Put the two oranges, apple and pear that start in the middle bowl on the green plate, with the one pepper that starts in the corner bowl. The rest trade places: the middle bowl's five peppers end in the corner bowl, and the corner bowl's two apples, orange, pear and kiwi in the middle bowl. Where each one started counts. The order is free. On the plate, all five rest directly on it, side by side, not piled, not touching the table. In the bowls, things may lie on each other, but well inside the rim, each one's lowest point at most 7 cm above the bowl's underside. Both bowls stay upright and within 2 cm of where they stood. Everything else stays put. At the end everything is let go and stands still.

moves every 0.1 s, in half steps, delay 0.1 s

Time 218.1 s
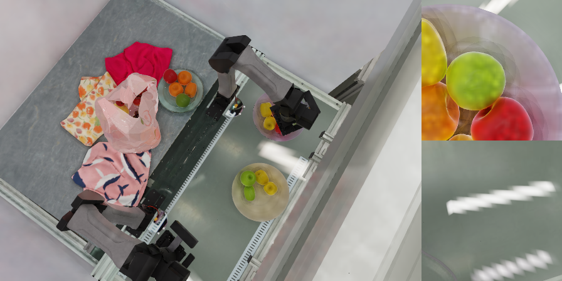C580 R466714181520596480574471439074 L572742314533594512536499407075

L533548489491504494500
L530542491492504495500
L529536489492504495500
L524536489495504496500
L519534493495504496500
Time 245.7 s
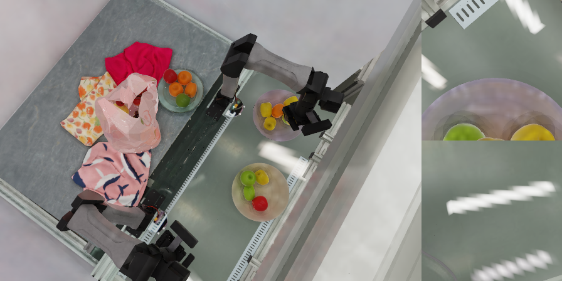C580 R466714181520596480574471439074 L581730316510594468404501473048

L536584468507498496500
L532578475506498494500
L531568478505496492500
L526564481503496493500
L524550485504496495500
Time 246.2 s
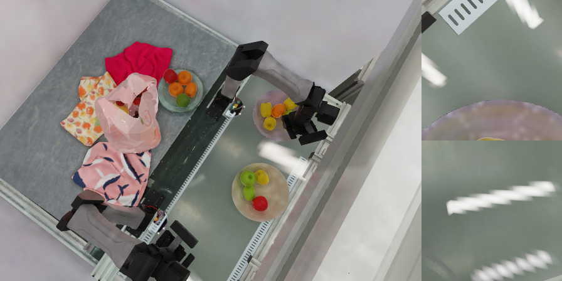C580 R466714181520596480574471439074 L583742312509595469403501475048

L522548486504496495500
L519544488504496495500
L516546488505496497500
L512546490505496497500
L514540491505496497500
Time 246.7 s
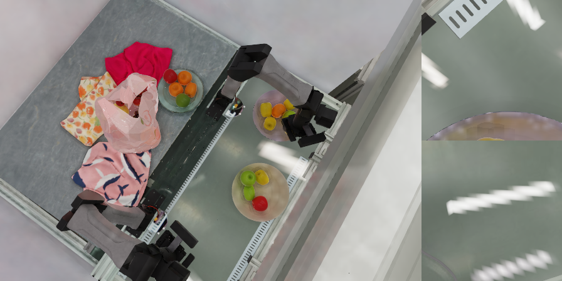C580 R466714181520596480574471439074 L584746311510594469403501475048

L513526494504496495500
L515514493502498496500
L513512494
L513514494
L513514494
L513514494
L513514494
L513514494
L511512495
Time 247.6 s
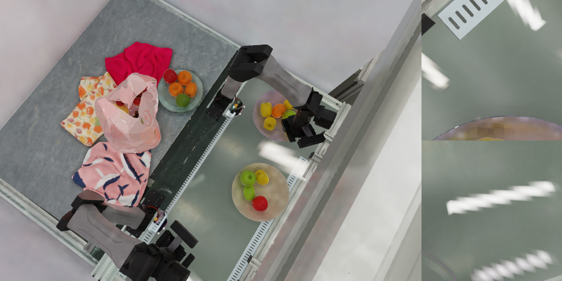C580 R466714181520596480574471439074 L585748310510594468403502475048

L510510496
L505506497
L503504498
L503504498
L503504498
L503504498
L503504498
L503504498
L503504498
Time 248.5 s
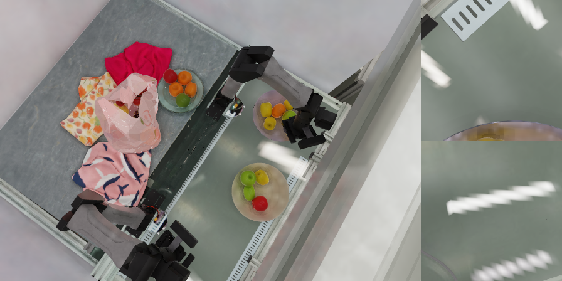C580 R466714181520596480574471439074 L586749310511595469403503474048

L502502499
hold
hold
hold
L502500499500500500514
L502500499500500500513
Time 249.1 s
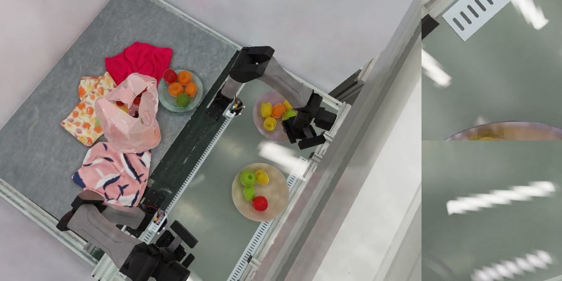C580 R466714181520596480574471439074 L586749310511595470404503474050

L499472503498500497510
L496442509495502496500
L494412516495502496500
L491386523495502496500
L481366541495502492500
